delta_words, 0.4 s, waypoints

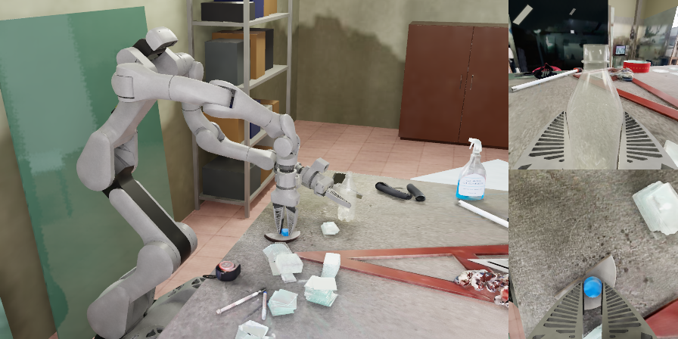R 114 882 1762, 0 100 1, 88 1 -48, 31. L 388 828 1918, 79 26 -55, -57 0 -82, 94. Camera 916, 0 34 94, 100 0 0

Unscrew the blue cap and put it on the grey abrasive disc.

R left 1 down 1 near 4 tipaway 0 close 5 L left 1 down 1 near 2 tipaway 0 close 7
